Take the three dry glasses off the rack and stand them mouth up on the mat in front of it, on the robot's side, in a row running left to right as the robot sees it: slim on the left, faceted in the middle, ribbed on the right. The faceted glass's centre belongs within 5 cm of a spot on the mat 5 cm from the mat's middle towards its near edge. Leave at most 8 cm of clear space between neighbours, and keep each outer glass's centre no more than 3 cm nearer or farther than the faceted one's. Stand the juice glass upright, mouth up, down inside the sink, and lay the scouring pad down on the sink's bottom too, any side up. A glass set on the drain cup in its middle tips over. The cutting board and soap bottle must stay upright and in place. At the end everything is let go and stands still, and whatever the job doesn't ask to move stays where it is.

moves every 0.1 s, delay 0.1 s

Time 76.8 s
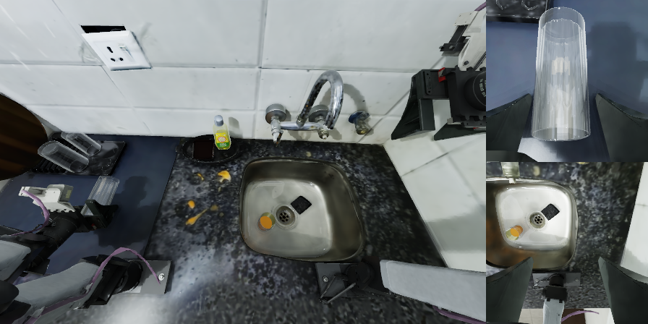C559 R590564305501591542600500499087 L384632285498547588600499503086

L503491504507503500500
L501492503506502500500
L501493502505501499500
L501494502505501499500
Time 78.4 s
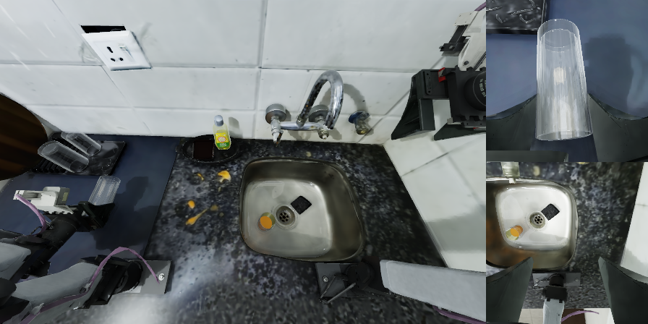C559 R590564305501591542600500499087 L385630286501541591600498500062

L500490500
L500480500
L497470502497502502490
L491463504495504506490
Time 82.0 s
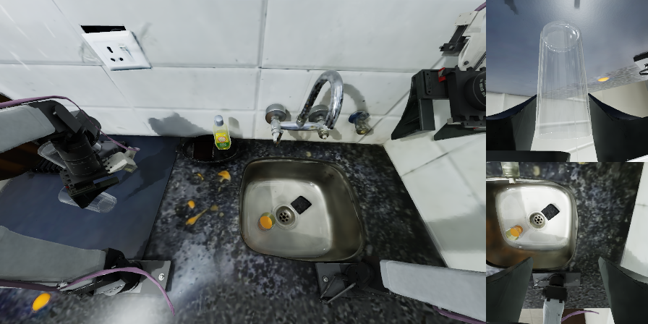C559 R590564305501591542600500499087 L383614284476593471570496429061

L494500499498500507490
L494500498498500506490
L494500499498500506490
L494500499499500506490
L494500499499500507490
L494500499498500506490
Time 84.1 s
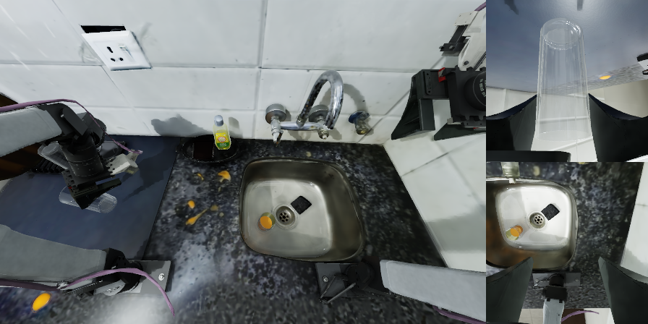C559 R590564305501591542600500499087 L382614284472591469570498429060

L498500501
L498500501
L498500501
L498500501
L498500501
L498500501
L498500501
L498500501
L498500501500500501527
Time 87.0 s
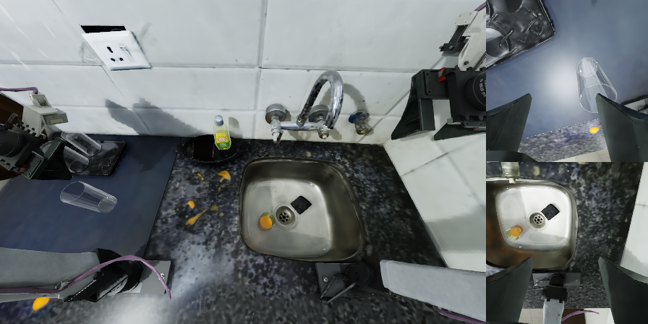C559 R590564305501591542600500499087 L376596299513595530590502457086

L492484526526485487500
L494488522525486486500
L496490519525487486500
L495490516526487488500
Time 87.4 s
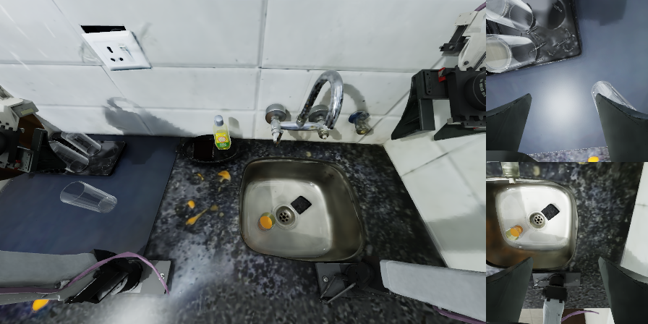C559 R590564305501591542600500499087 L365596307507584555598506479086

L495489514527488489500
L496489509528490490500
L496489506529492491500
L498492502528494492500
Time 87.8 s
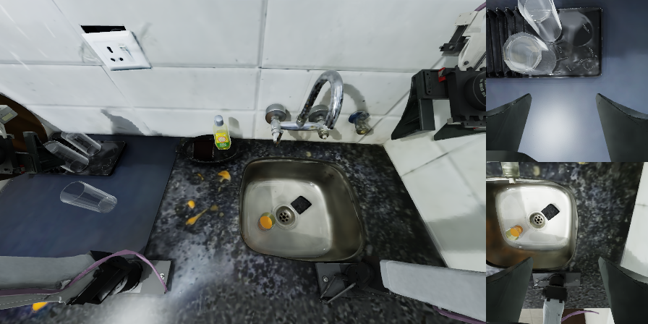C559 R590564305501591542600500499087 L355600309497569572600506499086

L500495500526497493500
L503498497525500494500
L502499495524502495500
L503500494523503495500
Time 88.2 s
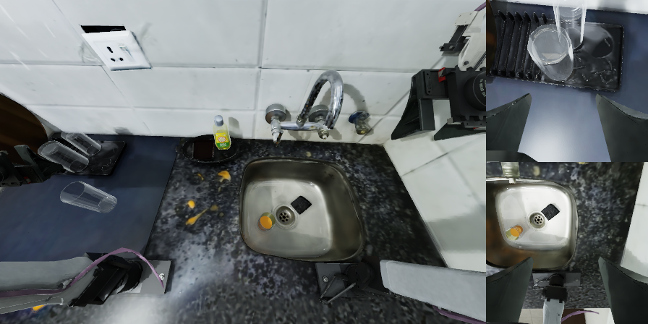C559 R590564305501591542600500499087 L348606307488551585599505512086

L504501496522504495500
L511500500516506493500
L513505500513507492500
L509502502513507495500
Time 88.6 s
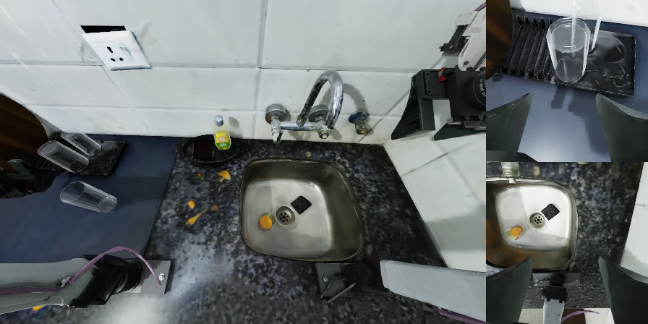C559 R590564305501591542600500499087 L343610305483536592598504517086

L507502501512507496500
L510504504510507494500
L510501507509507495500
L510499508509507496500
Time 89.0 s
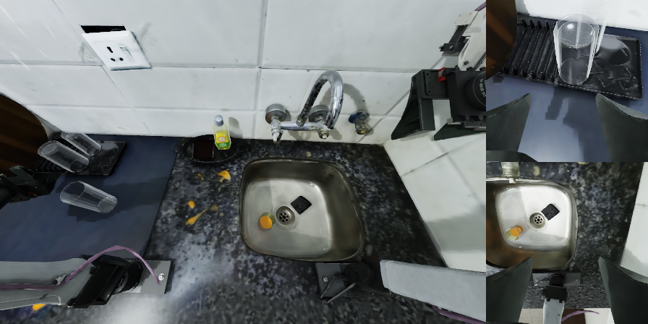C559 R590564305501591542600500499087 L341613304481528594598503519086

L510500507508507496500
L511499508506507495500
L512498510505507495500
L512495511504508497500
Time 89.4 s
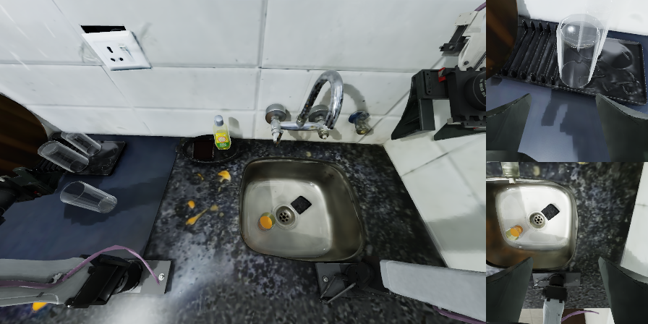C559 R590564305501591542600500499087 L340615306481525595598501519086

L512494510504508498500
L512493508503508499500
L511492508504508499500
L512491508504508499500
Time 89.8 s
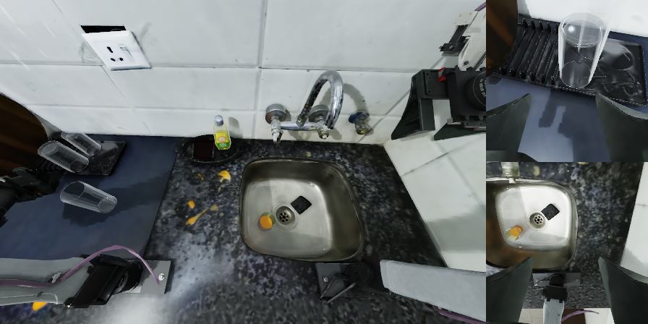C559 R590564305501591542600500499087 L339615306481524595598499520086

L512492508503508499500
L511492507503507500500
L508492506503506501500
L505493504502504501500
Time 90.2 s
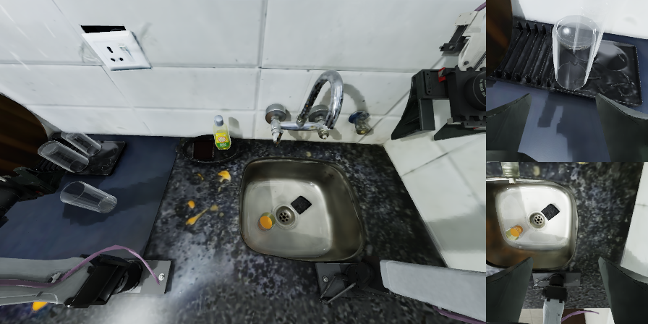C559 R590564305501591542600500499087 L341615307484523596599497517086

L502494502
L500495502
L499496501
L498496500
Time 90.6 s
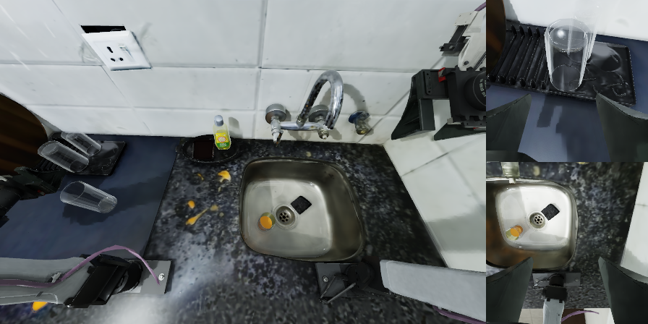C559 R590564305501591542600500499087 L343614308488522597599497513086

L498496500
L498496500
L498496500
L498496500
L498496500
L498496500
L498497500
L498497500
L498498500
L498499500
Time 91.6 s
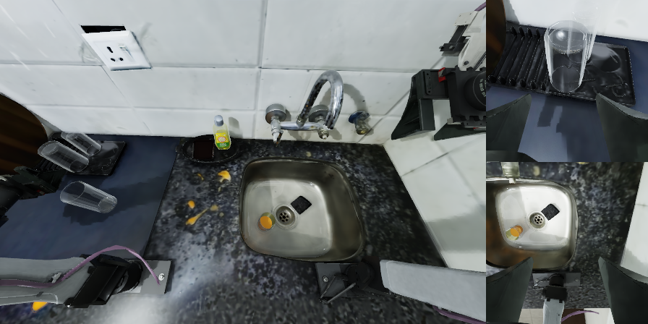C559 R590564305501591542600500499087 L343614308488521597599497513086

hold
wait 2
L498502509
L498504517
L498508528
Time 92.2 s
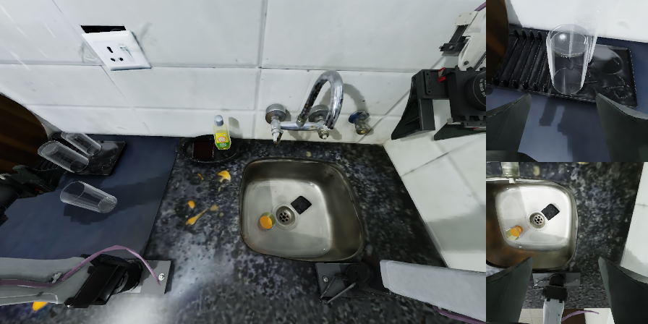C559 R590564305501591542600500499087 L342612309487520597599500513086

L498517531498499496500
L497523521497499493500
L497524517497498493500
L496522516498498495500
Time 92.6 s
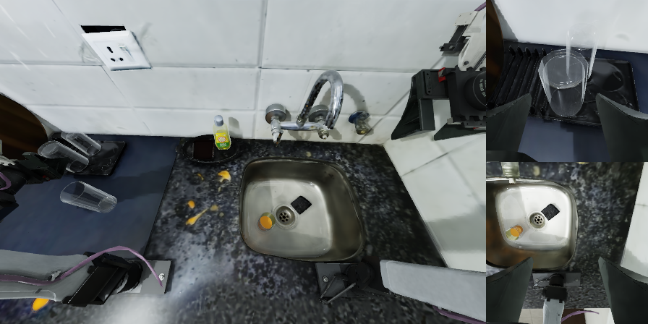C559 R590564305501591542600500499087 L342611319488519597599502512086

L497521518498498495500
L499522514497498494500
L498521510497498495500
L498520508498498496500
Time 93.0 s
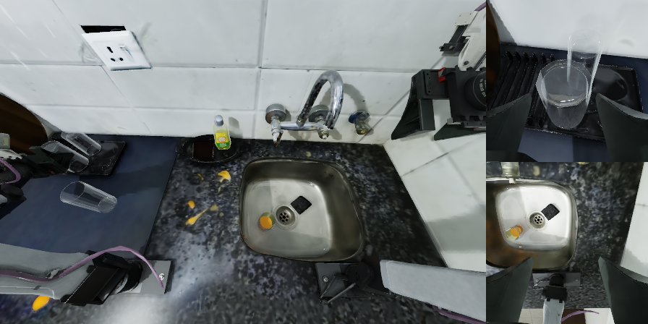C559 R590564305501591542600500499087 L341613324488519597599501512086

L498520508498499496500
L499521508497499495500
L499520506497499495500
L500521506497499495500
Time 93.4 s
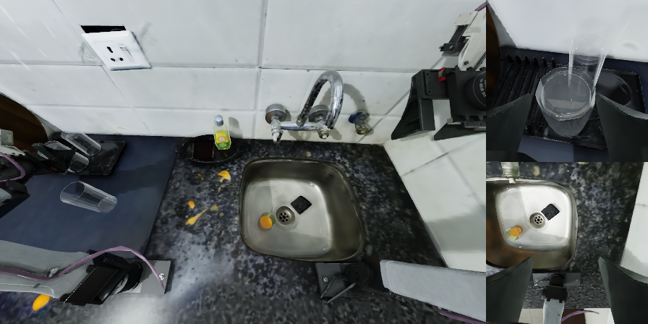C559 R590564305501591542600500499087 L340613327487519597599502513086

L500522506497499495500
L500522505497500495500
L500521502497500495500
L500519500497500496500
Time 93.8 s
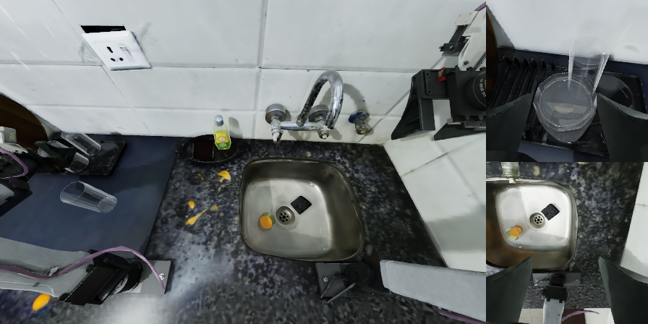C559 R590564305501591542600500499087 L340613329487519597599501513086

L501520499497499496500
L502520499497499496500
L502520499497500495500
L502518499498500496500
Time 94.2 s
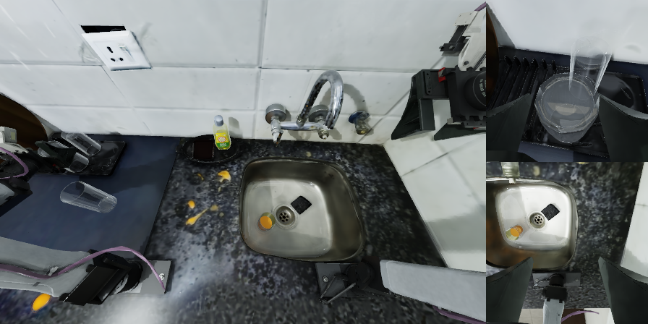C559 R590564305501591542600500499087 L340615329487520597599501514086

L502512499499500497500
L502505499
L501501500
L501501500
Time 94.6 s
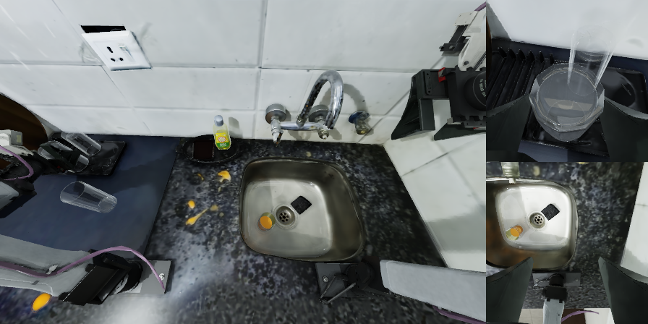C559 R590564305501591542600500499087 L340618329487522597599498514086

hold
L501501499
L502502499
L501502499
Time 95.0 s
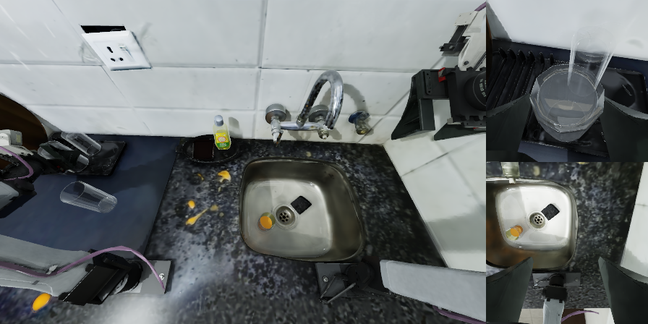C559 R590564305501591542600500499087 L340618329487521597599498514086

L502502499
L502502499
L502502499
L502502499
L504503498
L505502497
L504501498499500500460
L502498499500500500460
L501496500500500501460
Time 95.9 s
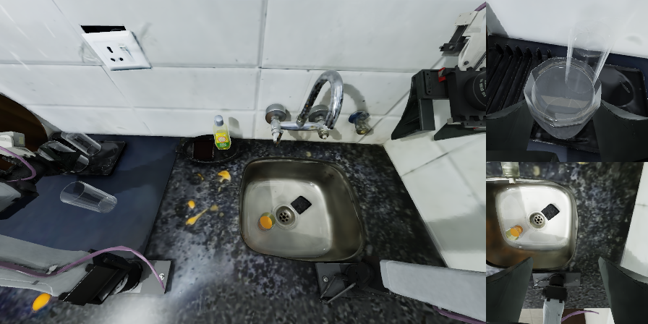C559 R590564305501591542600500499087 L341619329487522597599497514069

L501496500500500501460
L501496500500500501460
L501496500500500501460
L501486498
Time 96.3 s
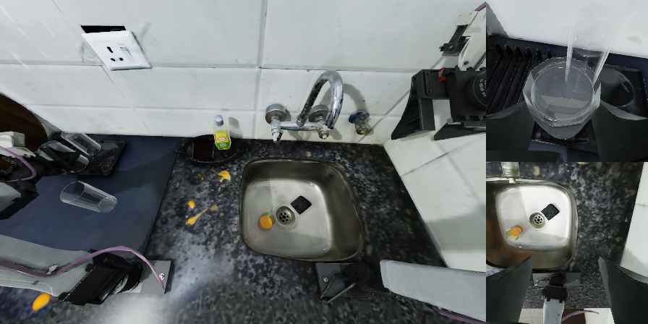C559 R590564305501591542600500499087 L341619329487522597599497514066

L501476496
L500462494497497501490
L498450493496495503490
L492446492493492506490
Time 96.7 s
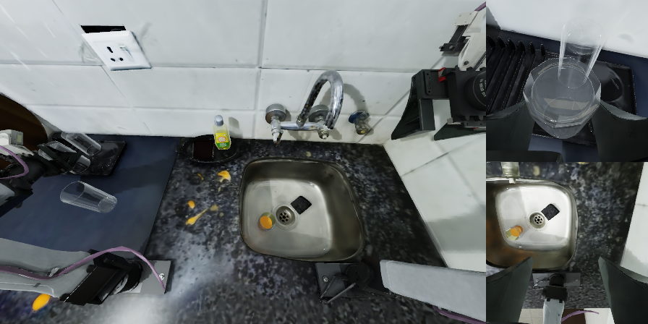C559 R590564305501591542600500499087 L345618326489530595598489515066

L485442493492490511490
L482447491489490512490
L483456488487491511490
L483466485485491510490
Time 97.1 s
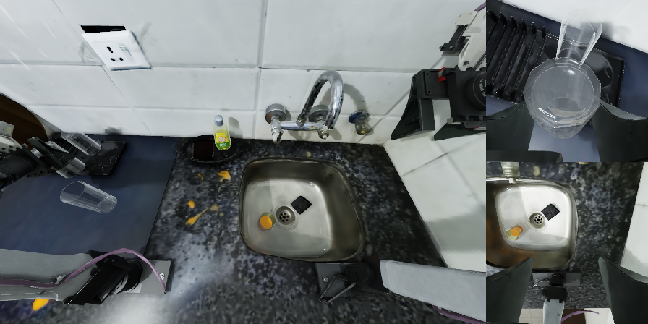C559 R590564305501591542600500499087 L347613320483548586596486526066

L483472483484491509490
L483475482484492508490
L482475482484492507490
L481476482484493507490
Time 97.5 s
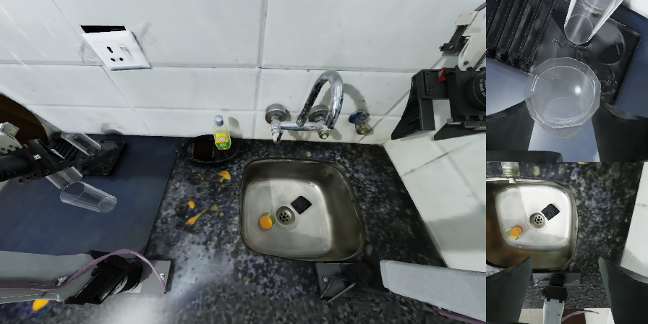C559 R590564305501591542600500499087 L349616311481570569592489537066

L482479482484493505490
L483486482483493503490
L483493482482493500490
L484499481482493498490
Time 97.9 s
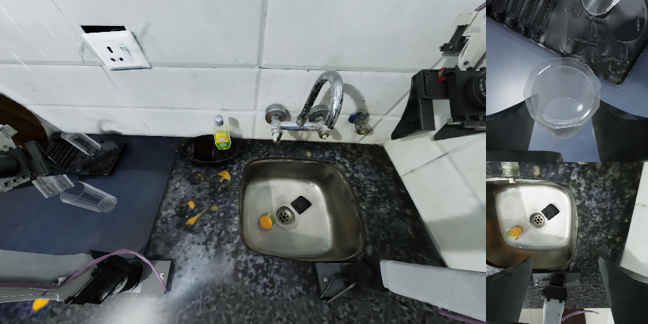C559 R590564305501591542600500499087 L349614303480584550589494545066

L484501480482492497490
L484500480482492496490
L483499480482491496490
L483500480483491495490
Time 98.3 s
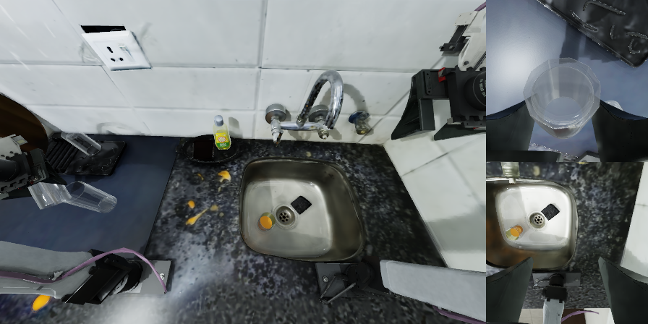C559 R590564305501591542600500499087 L350618294488596527586496552066

L483502479483490494490
L483502478483490493490
L482503476483489493490
L482504475483488492490
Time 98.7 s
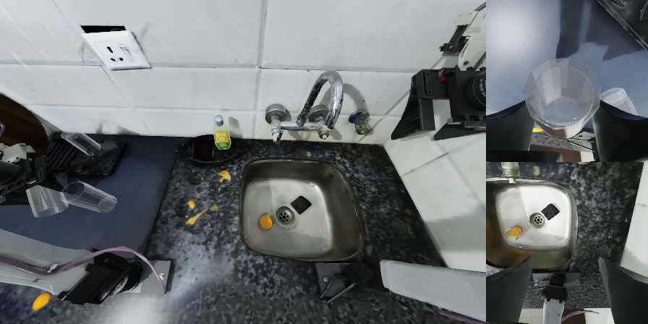C559 R590564305501591542600500499087 L350621288501600506582496557066

L482505474483488492490
L483509475483489492490
L484514476484490492490
L486517483489492496490
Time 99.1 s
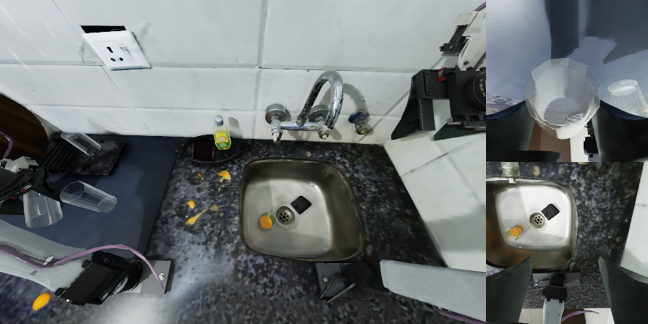C559 R590564305501591542600500499087 L349625280516598486576496565066

L487518488494494500490
L489512493497496503490
L490509495499497503490
L494507493498498501522
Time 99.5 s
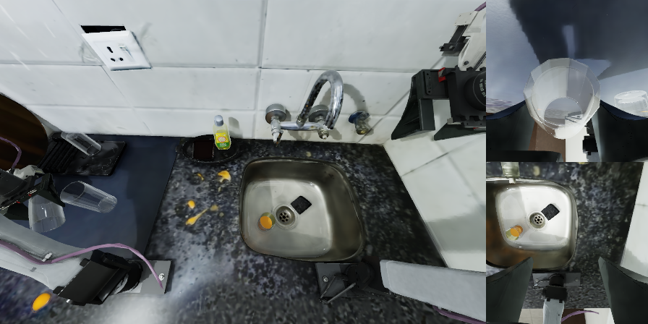C559 R590564305501591542600500499087 L347630278519596481573499568066

L496505492497498500522
L496505492497498500519
L496505492498498500500
L496505493498498500500
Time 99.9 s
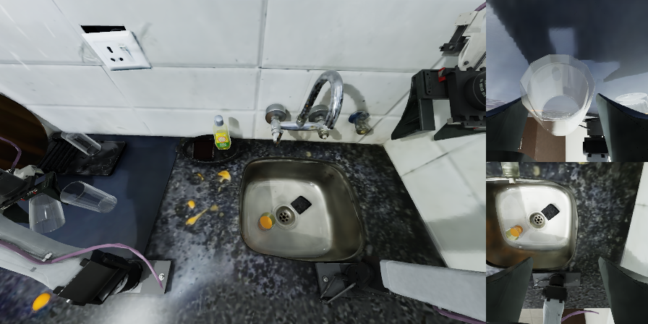C559 R590564305501591542600500499087 L347630278519596481573499568086

L497505493498498500500
L497505494
L498499495504498505500
L499492498510499511500
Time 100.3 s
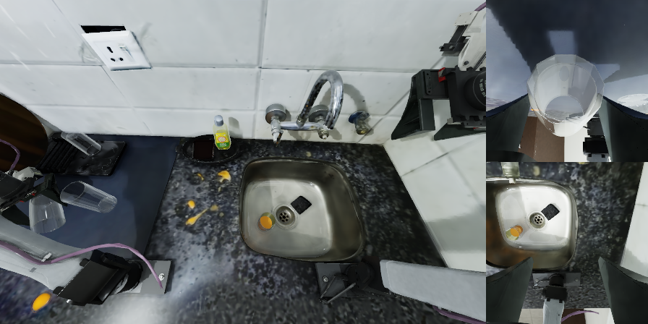C559 R590564305501591542600500499087 L346632277518596480572500569086

L501483499515500515500
L500500500500500500500
L500500500500500500500
L498510503498501498500
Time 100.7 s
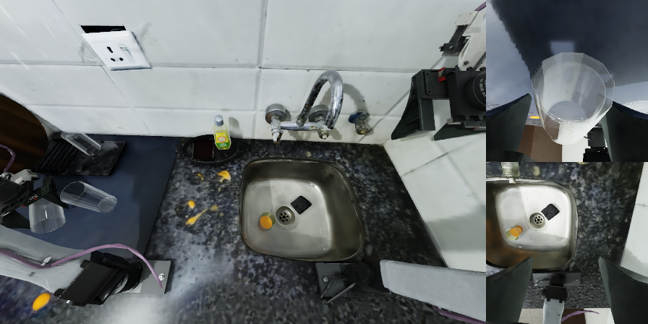C559 R590564305501591542600500499087 L346633275514598484571501570086

L499504503
L498504504
L498504504
L496494505503501503500
L494485506506501505500
L492475508510501510500
L491466509514501514500
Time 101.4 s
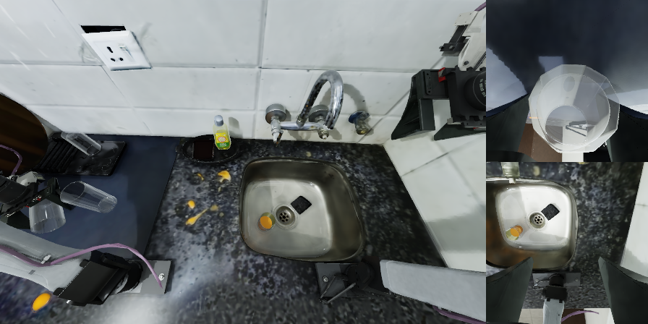C559 R590564305501591542600500499087 L346635275516597483571501570086

L491466508518501518500
L496469507520502519500
L501477506521503518500
L504481505520504517500
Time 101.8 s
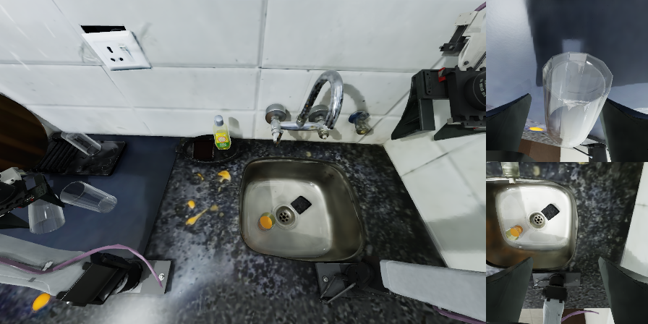C559 R590564305501591542600500499087 L343631277496600499569503572086

L505483505520504516500
L505483505520505516500
L504483506520505517500
L505483507520505517500
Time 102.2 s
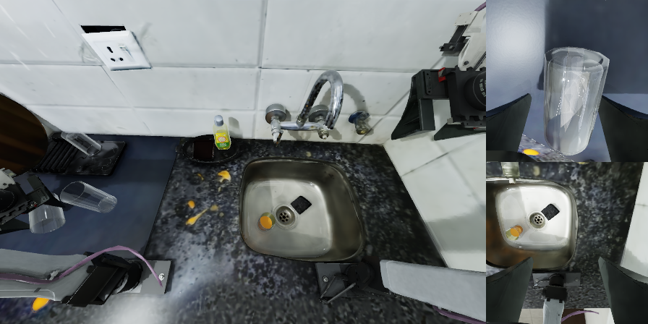C559 R590564305501591542600500499087 L343631276478596518569503573086

L505484507520506517500
L506484507520506517500
L506485507519506517500
L506485508519506517500
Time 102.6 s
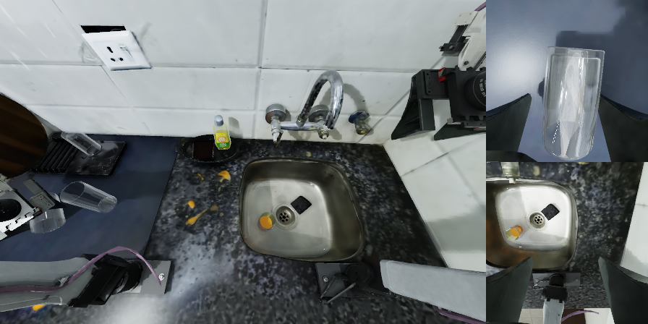C559 R590564305501591542600500499087 L344630277460585535569502573086

L506487508519506517500
L507489508519507516500
L508492508518507514500
L508493508517506513500
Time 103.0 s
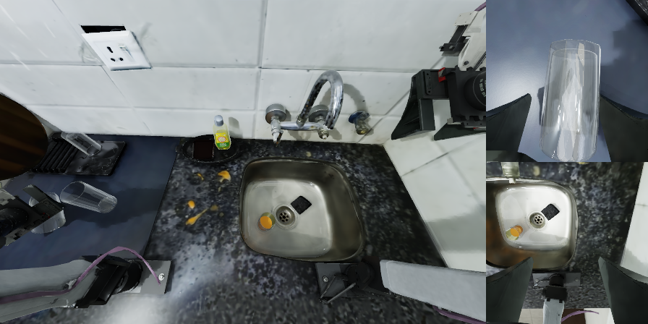C559 R590564305501591542600500499087 L343630277446567550569502572086

L508494509516506512500
L508495509515505511500
L508498508513505509500
L510504507512505506500
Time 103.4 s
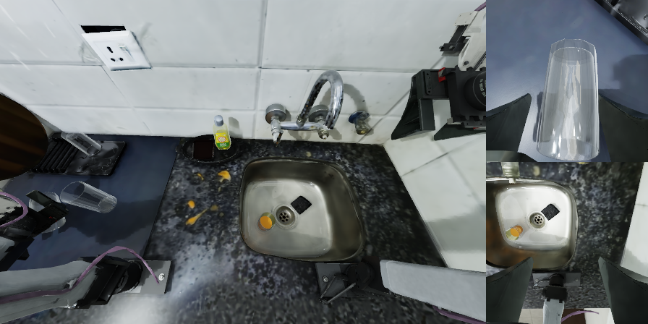C559 R590564305501591542600500499087 L343630278436548560570503571086

L510505506508505502500
L509502506505505499500
L505496506503504500500
L503495506503504501500
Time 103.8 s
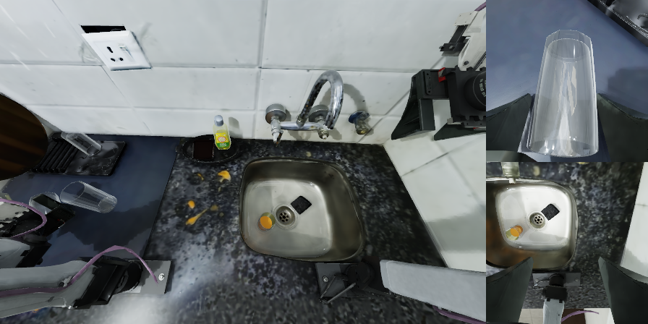C559 R590564305501591542600500499087 L345632278436543564570500571086

L503495505502504501500
L502495505502504501500
L502495504502503501500
L501496503
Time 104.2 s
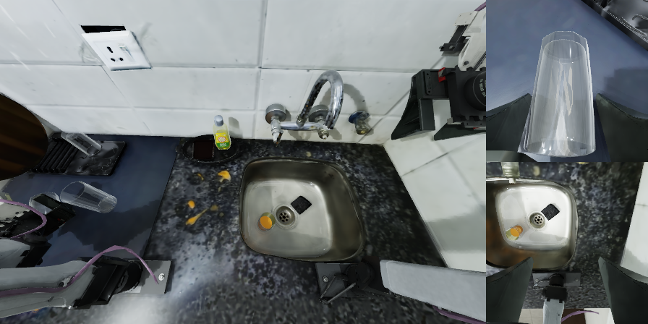C559 R590564305501591542600500499087 L345632279437542565572499570086

L500496502
L499497501
L499497500
L499497500
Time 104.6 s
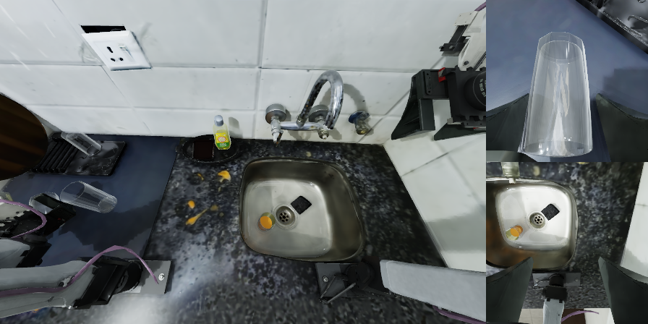C559 R590564305501591542600500499087 L346632279438541567573498568086

L499498500
L499497500
L499498500
L499498500
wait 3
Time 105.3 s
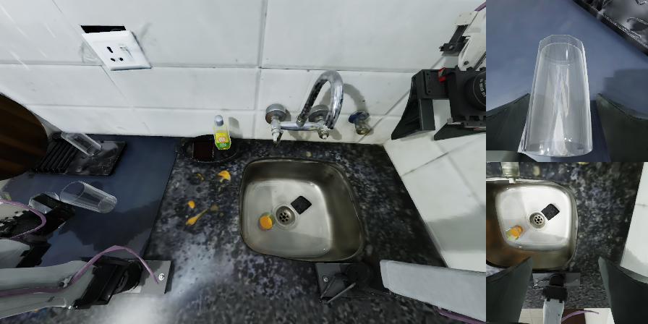C559 R590564305501591542600500499087 L345631279438541567573499568086

hold
hold
L500500499500499500460
L500500499500499500460
L500491500499500500460
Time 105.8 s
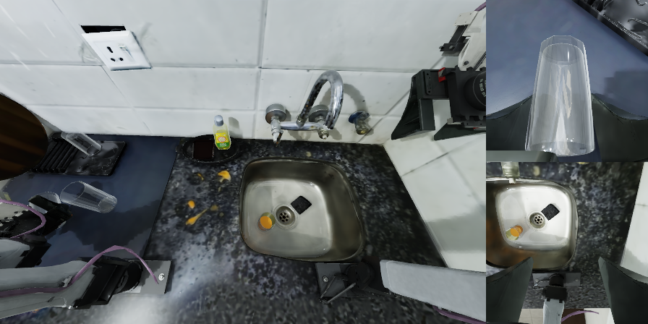C559 R590564305501591542600500499087 L345631279438540567573499569068

L501481500499500500460
L498472501498497499460
L492464502496494500460
L484464503493489499490
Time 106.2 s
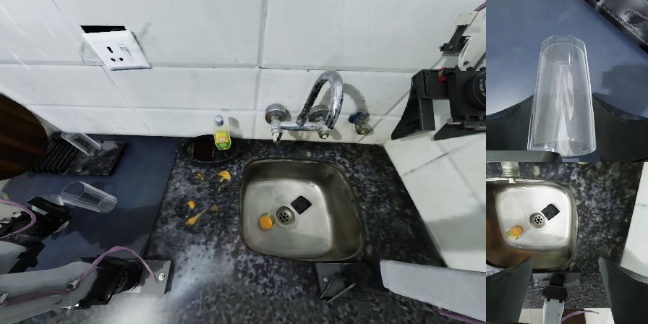C559 R590564305501591542600500499087 L349630278440547565572496570067

L480466505492485499490
L478472504491482497490
L479477501491480495490
L479478500491479494490
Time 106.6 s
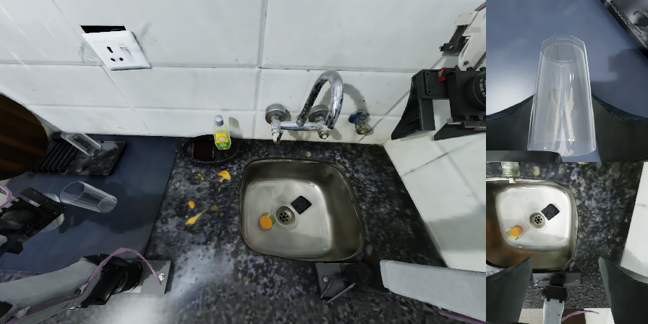C559 R590564305501591542600500499087 L350626278440561552564496577067

L479479501492479494490
L481482502493478492490
L484486502493478491490
L484486503494478490490
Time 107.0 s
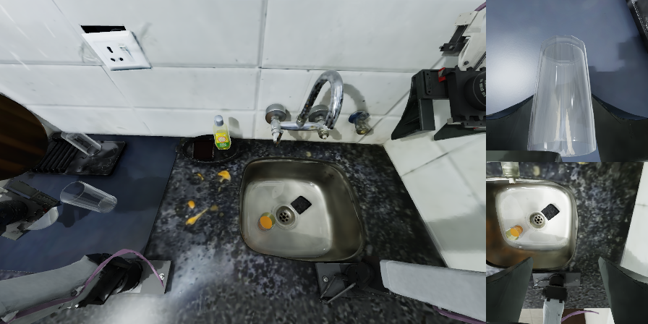C559 R590564305501591542600500499087 L350624277443576531546499589067

L484486505495478491490
L485486507496478491490
L487487508497479490490
L489487509498479489490
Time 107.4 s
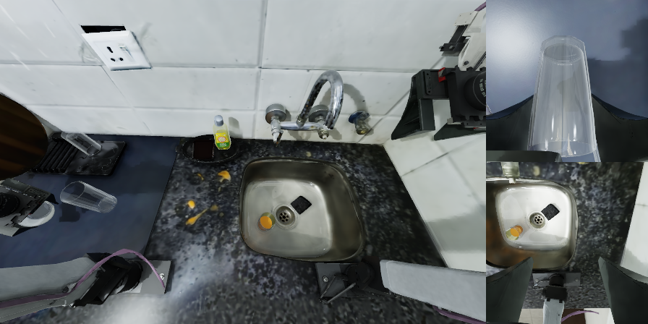C559 R590564305501591542600500499087 L350622276453588512527501596067

L490488511499479489490
L492489513500479490490
L493491514500479489490
L495492514501479489490
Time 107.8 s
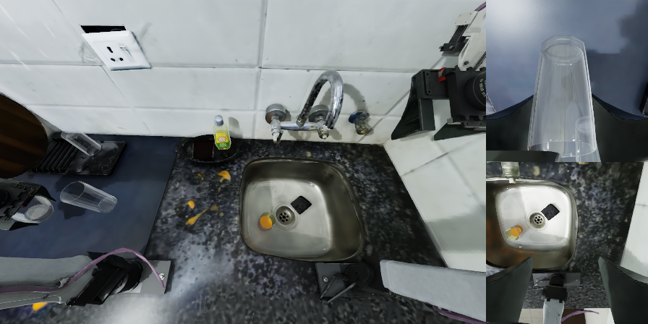C559 R590564305501591542600500499087 L351620277467594502509501600067

L495493515502480488490
L497494516503480487490
L498495517505480487490
L499496517506479487490
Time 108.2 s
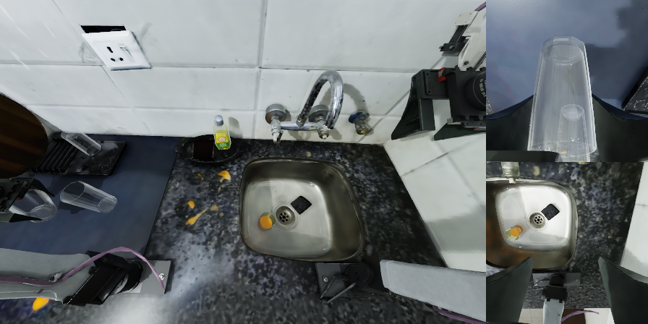C559 R590564305501591542600500499087 L353618280485599495487503599067

L499496515507479486490
L499496514508478485490
L500497515508479485490
L501497515509479485490
